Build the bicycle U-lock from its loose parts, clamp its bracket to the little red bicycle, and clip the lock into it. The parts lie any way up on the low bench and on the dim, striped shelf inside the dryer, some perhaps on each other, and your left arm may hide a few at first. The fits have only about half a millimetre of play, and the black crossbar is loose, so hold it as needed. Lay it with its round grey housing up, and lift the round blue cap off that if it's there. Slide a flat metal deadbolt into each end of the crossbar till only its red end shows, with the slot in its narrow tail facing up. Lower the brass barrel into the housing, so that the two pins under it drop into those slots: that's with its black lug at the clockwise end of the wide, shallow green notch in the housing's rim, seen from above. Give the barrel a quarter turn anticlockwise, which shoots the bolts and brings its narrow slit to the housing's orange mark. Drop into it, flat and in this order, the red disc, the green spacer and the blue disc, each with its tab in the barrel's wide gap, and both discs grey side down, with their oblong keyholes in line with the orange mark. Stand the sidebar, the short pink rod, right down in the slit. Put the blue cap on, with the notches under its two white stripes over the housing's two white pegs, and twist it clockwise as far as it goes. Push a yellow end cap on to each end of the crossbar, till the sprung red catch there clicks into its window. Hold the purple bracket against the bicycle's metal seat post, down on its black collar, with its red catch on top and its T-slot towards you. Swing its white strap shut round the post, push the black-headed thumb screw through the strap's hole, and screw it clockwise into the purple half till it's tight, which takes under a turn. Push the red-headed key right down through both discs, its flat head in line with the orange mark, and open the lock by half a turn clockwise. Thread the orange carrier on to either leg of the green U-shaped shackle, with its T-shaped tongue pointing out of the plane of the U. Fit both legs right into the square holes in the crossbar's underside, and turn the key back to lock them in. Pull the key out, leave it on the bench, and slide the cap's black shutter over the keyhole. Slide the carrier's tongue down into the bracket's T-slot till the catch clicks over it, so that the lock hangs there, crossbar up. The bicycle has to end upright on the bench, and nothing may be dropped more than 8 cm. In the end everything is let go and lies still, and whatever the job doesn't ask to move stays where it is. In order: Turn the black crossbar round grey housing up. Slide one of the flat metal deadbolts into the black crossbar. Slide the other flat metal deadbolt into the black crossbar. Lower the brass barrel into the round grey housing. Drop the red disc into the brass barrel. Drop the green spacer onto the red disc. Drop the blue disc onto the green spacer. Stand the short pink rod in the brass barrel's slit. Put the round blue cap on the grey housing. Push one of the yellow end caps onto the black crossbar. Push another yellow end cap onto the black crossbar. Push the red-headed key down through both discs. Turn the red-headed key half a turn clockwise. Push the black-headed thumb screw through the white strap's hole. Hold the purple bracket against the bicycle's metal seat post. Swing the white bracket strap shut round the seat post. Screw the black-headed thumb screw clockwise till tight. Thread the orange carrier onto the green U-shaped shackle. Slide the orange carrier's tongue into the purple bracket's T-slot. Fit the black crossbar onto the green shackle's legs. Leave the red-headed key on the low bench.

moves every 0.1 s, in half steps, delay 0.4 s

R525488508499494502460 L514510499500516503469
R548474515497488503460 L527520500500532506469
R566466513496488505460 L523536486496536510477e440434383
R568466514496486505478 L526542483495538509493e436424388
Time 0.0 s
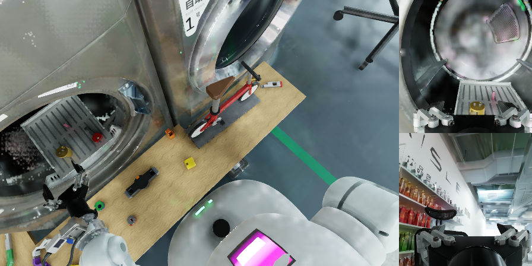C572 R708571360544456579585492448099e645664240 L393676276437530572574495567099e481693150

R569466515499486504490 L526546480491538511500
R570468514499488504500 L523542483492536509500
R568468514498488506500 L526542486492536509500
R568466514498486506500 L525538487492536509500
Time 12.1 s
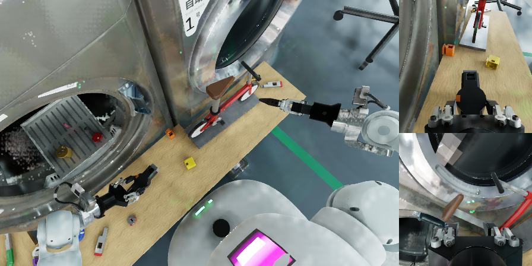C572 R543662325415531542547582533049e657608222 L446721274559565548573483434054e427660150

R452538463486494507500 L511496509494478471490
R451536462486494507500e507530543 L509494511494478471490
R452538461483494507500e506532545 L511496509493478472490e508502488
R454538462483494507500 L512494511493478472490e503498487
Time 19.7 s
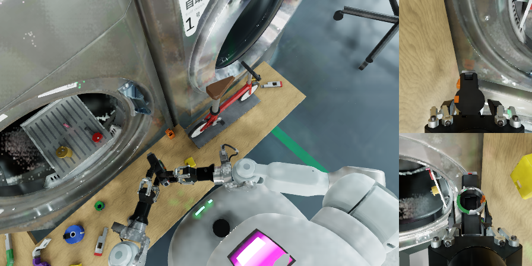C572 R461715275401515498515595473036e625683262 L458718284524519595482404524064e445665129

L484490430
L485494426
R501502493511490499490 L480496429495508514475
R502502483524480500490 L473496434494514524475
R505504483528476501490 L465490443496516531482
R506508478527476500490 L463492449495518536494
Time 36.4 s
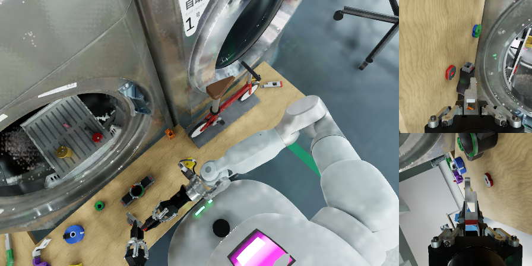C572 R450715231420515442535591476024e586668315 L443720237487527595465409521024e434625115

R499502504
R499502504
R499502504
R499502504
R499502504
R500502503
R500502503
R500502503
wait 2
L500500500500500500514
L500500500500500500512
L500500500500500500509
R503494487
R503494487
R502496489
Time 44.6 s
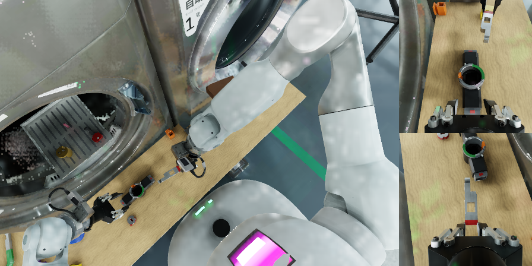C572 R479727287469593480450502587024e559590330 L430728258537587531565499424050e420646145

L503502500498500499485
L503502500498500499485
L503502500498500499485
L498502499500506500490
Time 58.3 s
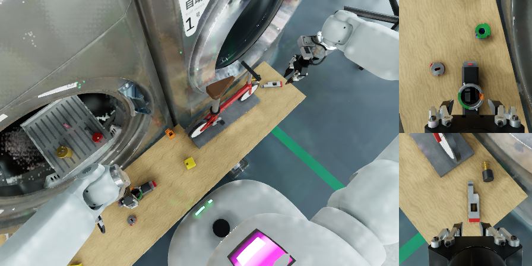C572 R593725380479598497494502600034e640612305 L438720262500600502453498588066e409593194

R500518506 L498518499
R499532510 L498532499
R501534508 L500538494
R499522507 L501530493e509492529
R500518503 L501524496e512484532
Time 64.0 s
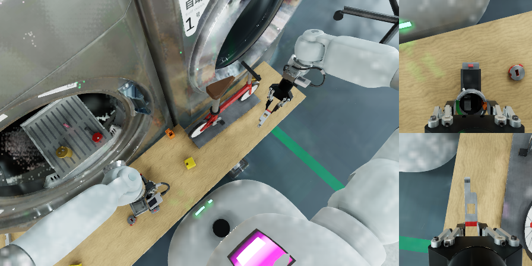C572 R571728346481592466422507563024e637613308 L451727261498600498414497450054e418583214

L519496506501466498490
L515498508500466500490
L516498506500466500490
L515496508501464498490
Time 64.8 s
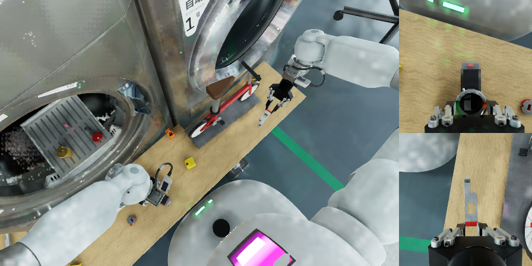C572 R571728346481592466422507563024e637613308 L456726263498600497452496412054e417587214

L519498503498464499490
L519498506501466498490
L516498509503464500490
L517498505501464498490
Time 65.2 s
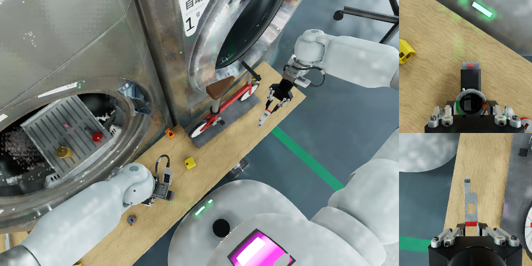C572 R571728346481592466422507563024e637613308 L458726263498600497478496402054e415591212

L520498504501466498490
L517498505501464498490e505496510
R489500477500486503490 L519500506501464496490e527450539
R477500453499472507490 L509496511502468501490
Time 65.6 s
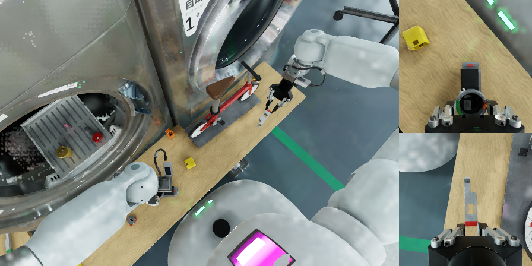C572 R571728346481592466422507563024e637613308 L460726264498600496502496400054e414595211

R464500444499482504490 L498498520503486505490
R457500449 L500510516e527474539
R453498448502502501490 L502518507e528476538
R453498451503508500490 L499510510
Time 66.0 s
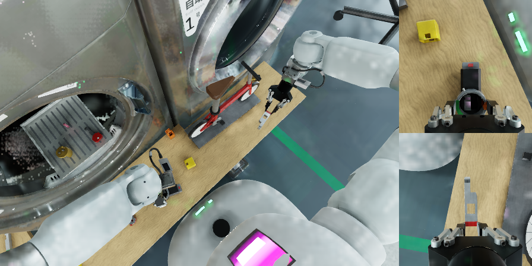C572 R569728343482592465418505557024e637613308 L464728263503600495534495406054e415594214

R454498449503512497490 L501502514502502501516
R453498451503512497490 L502498510503500500516e526472525
R451498449503512497490 L503498508503500500513e530464529
R450500451503512497490 L498492511
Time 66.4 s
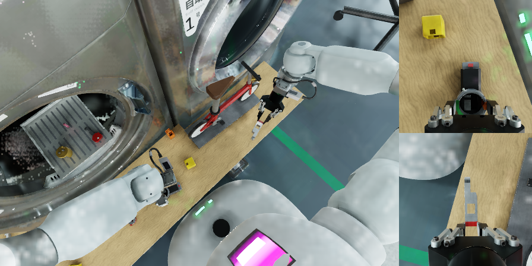C572 R560728333482592466417504555024e637613308 L464731263501600495537495407054e420589221

R447498448503512497490 L493466508
R450498448503514497490 L484444500
R448498447501514498490 L480454504504500495500e514440481
R450498448500512497490 L485474508507500492500e512456486
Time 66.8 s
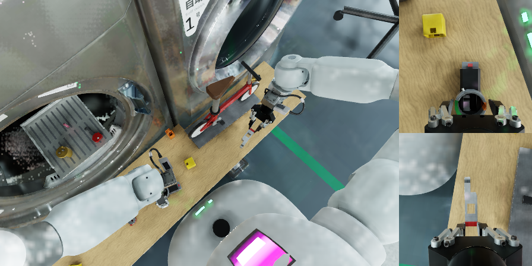C572 R551728324481594470423505564024e637613308 L464732264501600496538496408068e423585224

R449498449501512496490 L483484504505500494500
R449498449503512497490e476524521 L490488502504498493500
R447498448503512497490e473528522 L487490499505498491500
R436486460506514500490 L489488501505498491500
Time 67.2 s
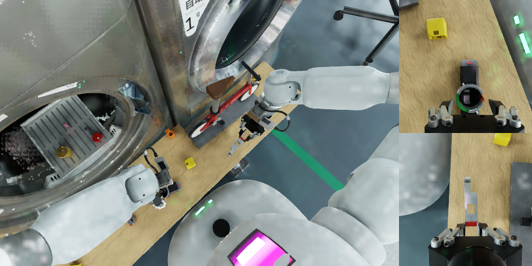C572 R540728315480595475431505572024e635614310 L462725263503600497537496407068e424578221

R439490457506512500490 L489492501505496491500
R447498448501512498490 L492494503506498490500
R477514450501510490490e379390564 L490496499506498487500
R504524456502508486490e388408548 L487496502506498487500
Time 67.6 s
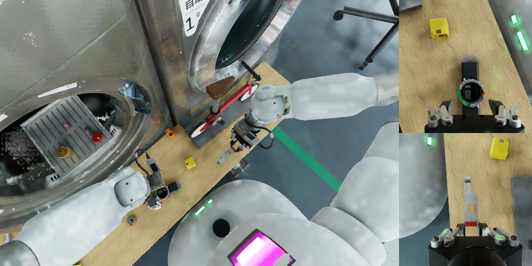C572 R531729306481596479440505580024e628616316 L460723262509600499536496407068e423576217

R510522464503504487490 L487498502506496490500
R491508468501506493490 L489496504506496490500
R480498480 L490496502506498487500
R485500484501502498490 L487498502505498488500
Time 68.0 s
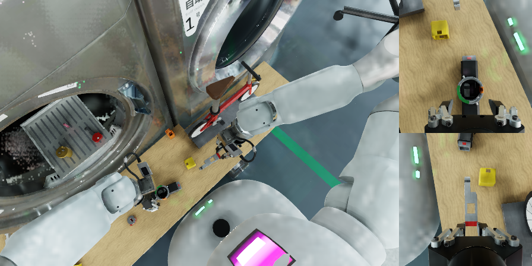C572 R518726299477596483448502585024e612606325 L459723262517599502535496407068e420576211

R485500484501504498490e454480510 L489500501505498488500
R485500484501504498490e450478509 L492498501506498487500
R486500485501504498490 L490498499505496488500
R486500485501504498490 L489498501505496488500
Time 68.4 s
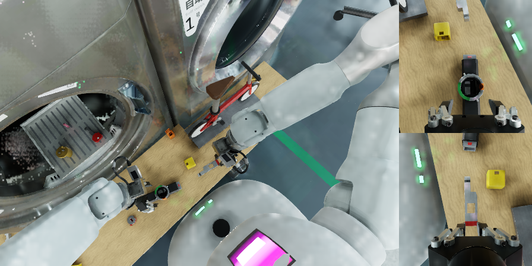C572 R516728293480597485451504587024e599599330 L457722261525597506535497406068e417577205

R485500487e451482505 L484498500510498480500
R485498487501502498490e445470502 L479500497514498469500
R491502489 L480514498509494478500
R489502488501502498490 L489528501505494491500
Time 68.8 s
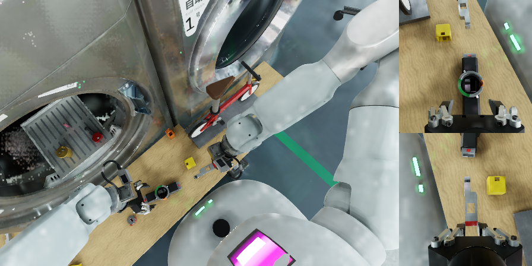C572 R514728291481597487454503589024e592596331 L455722260531595508535497407068e414579200

R486500488501504498490e452478497 L507530504
R486500488501504498490e443468495 L510530506
R489502491 L513528509
R492502491501502498490 L515528508
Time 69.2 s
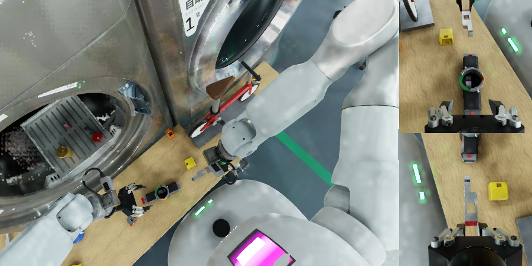C572 R511728288481597488457503590024e582593332 L452724260546588515535497406068e411586193

R487508491e446480492 L512516508501500498460
R487516491e434474490 L508504507501500498460e499510502
R494518500503500497490 L504496511501500498463e498504499
R496516502 L501496508501498498481
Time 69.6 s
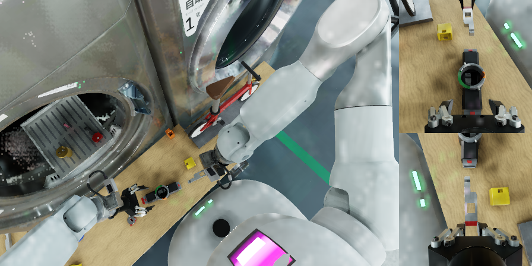C572 R508728285482598489459502591024e573590331 L453730260546587516536498407068e410590195

R492512501e454484489 L499498507500498500485
R489512501e448478484 L499496507500498500485
R495514503 L500496506500500500485
R497512500 L500498506
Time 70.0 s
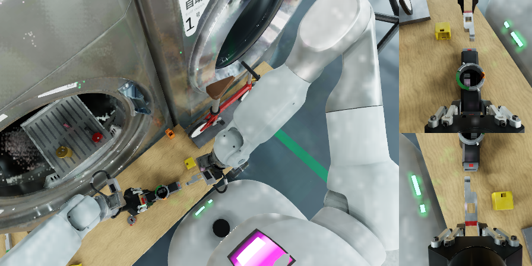C572 R506731283482598489460503592024e564588330 L454732260547587515535497406036e409593196

R496506502 L500498503
R496500502e485490492
R497498503e487490494
R500500506
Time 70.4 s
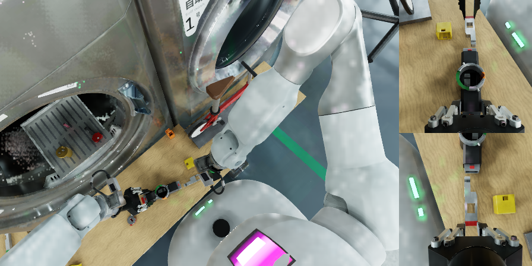C572 R505733283482598489460503592024e557586329 L454732260547587515536497407036e409593196

hold
hold
hold
hold
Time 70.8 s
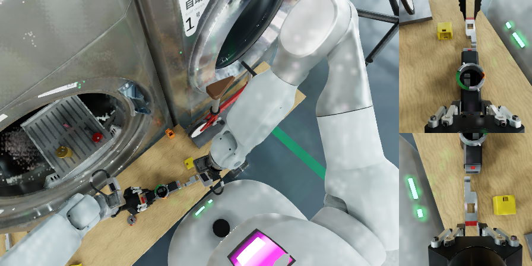C572 R504734283482598490460502592024e555585328 L454732260547587515536497407036e409592196

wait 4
R497500497500502500490
R493500496
R488500495500502500490
R488500495e472488489
R484500494e465486485
R483500493
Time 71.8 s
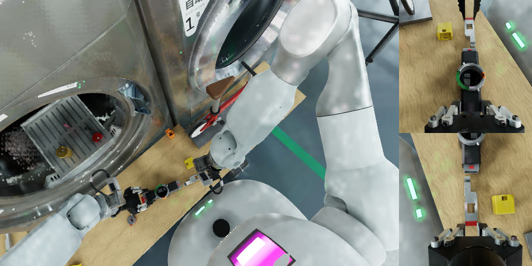C572 R504734283482598490461502592024e554585328 L454732260547587515536497407036e409592196

R480500490
R472500489
R467500487
R465500485
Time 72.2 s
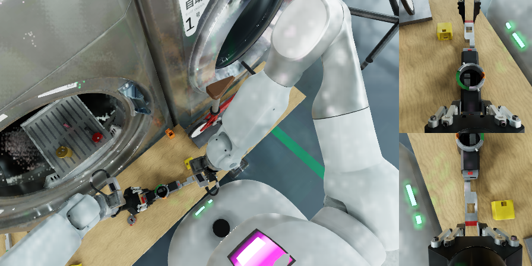C572 R502733282482598490462503593024e550584326 L454732260547587515536497407036e409592196

R458500481
R455500482
R467498487
R472500489
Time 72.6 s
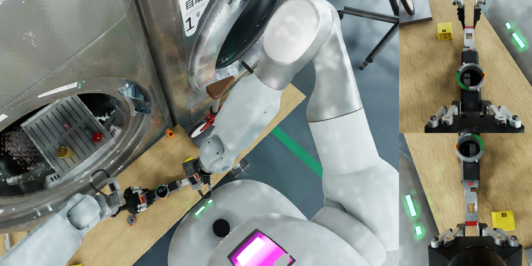C572 R496733280482598490462503593024e545585325 L454732261547587515536497407036e409592196

R474500488
R475500489
R480500490
R485500492
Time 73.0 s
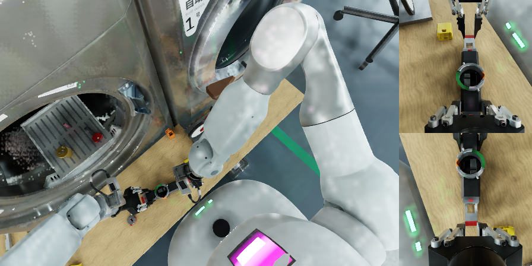C572 R489733277482598490462503593024e540586323 L454731261547587515536497407036e409592196

R487500494
R485500492
R483500493
R484500494
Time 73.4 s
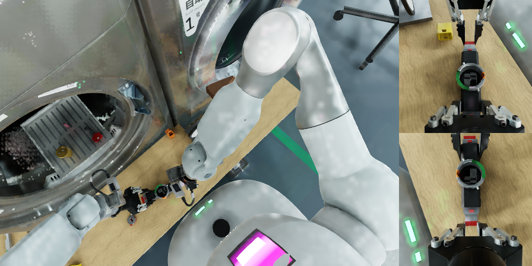C572 R485733275482598490462502592024e537587322 L454731261547587515536497407036e409592196

R491500495
R494500498e503510505
R497500497e503508505
R496500499
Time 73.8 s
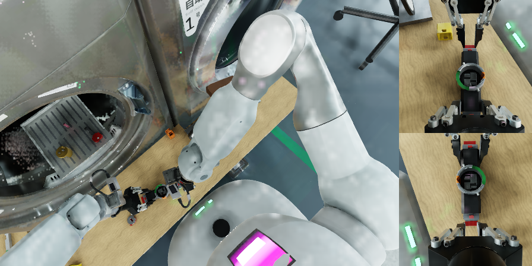C572 R482733274482598490462503592024e535587321 L454731261547587515536497407036e409592196

hold
hold
hold
hold
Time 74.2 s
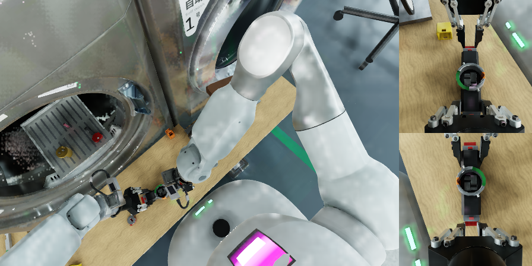C572 R482733274483598490462503592024e535588321 L454732260547587515536497407036e409592196

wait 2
R498498499500500500514 L502500501501500498514
R498498499500500500512 L502500501501500498514
R500500500500500500509 L498500499500500500512
R504502501 L496502499
R506502502
R504502501
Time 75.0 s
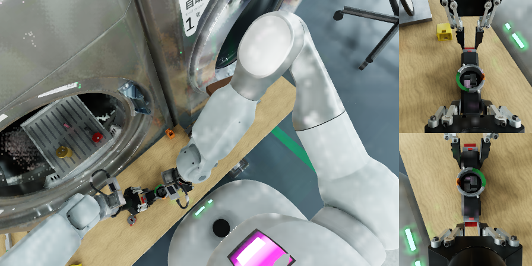C572 R481733274482598490462502592029e535588321 L454731261547587515535497407041e409592196

R504500501
hold
L487476494
L472452489
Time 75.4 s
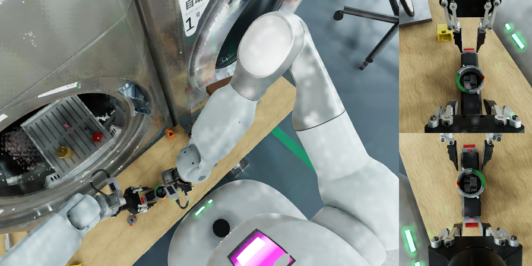C572 R481733274482598490462502592034e535588321 L454731261547587515535497406049e409592196

L459442501506506508506
L453444512511514515506
L456450517514522520500
L455458521514526523500
L459462522514526523500e509468487
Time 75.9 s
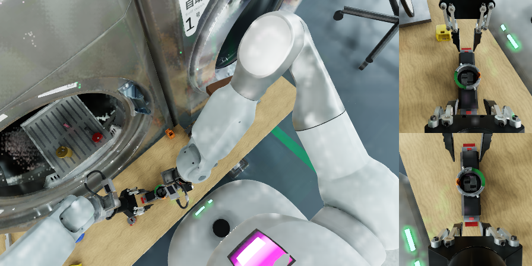C572 R481733274482598490462502592034e535588321 L451727258547587514534497406050e410589193

L459464522513526525500e509472487
L462464522514526523500
L459464522514526523500
L462464519513526522500
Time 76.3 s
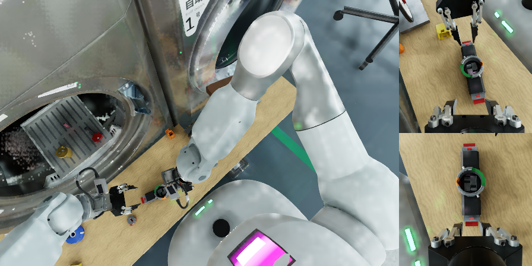C572 R481733274482598490462502592034e535588321 L442719260536592515518509402055e412581189

L462466519514528523500
L462466519514528523500
L463464518511526523500
L462464519511526523500
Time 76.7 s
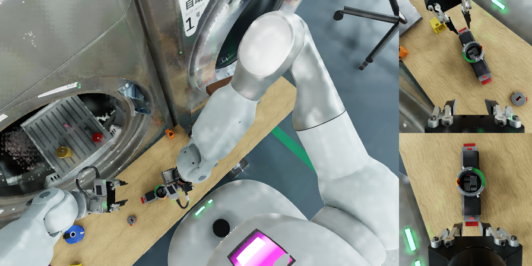C572 R481733274482598490462502592034e535588321 L433713264523596518497519402055e413576187

L462466519513528522500e507484477
L461466517513526522500e505488473
L463466518513524522500
L464466516513526522500
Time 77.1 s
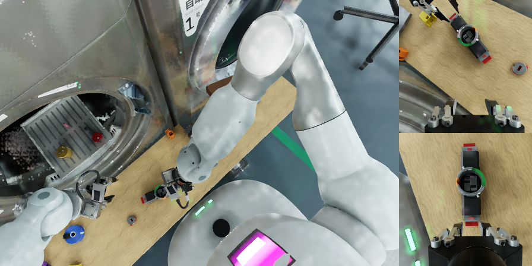C572 R481733274482598490462502592034e535588321 L425707267510597523473525407055e415571185

L463466515513526522500
L461466514513526522500
L463468515513526522500
L463468515513526522500
